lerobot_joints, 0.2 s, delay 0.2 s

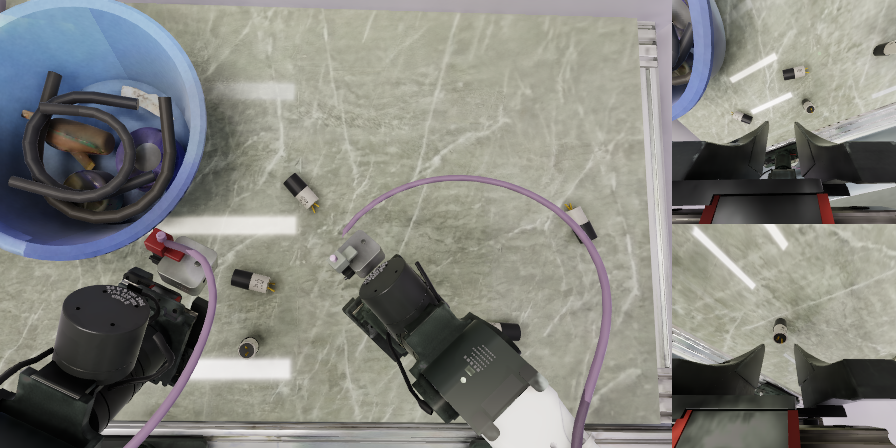R joints 43 97 72 -49 -1 -3, 242 -76 92, 19 20 -96, 72 -69 0, 47. L joints -24 72 68 -61 0 0, 235 202 181, 38 -17 -91, -40 -91 0, 42. Camera 307 29 701, 10 -3 -99, 2 -100 3
{"right_j1.pos": 43.1, "right_j2.pos": 97.3, "right_j3.pos": 71.9, "right_j4.pos": -48.8, "right_j5.pos": -0.7, "right_j6.pos": -3.0, "right_grip.pos": 55, "left_j1.pos": -23.7, "left_j2.pos": 72.2, "left_j3.pos": 67.8, "left_j4.pos": -61.1, "left_j5.pos": -0.1, "left_j6.pos": 0.3, "left_grip.pos": 49}

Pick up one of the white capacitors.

{"right_j1.pos": 43.4, "right_j2.pos": 100.6, "right_j3.pos": 67.0, "right_j4.pos": -42.3, "right_j5.pos": -0.3, "right_j6.pos": -2.7, "right_grip.pos": 56, "left_j1.pos": -23.7, "left_j2.pos": 72.2, "left_j3.pos": 67.8, "left_j4.pos": -61.1, "left_j5.pos": -0.1, "left_j6.pos": 0.3, "left_grip.pos": 49}
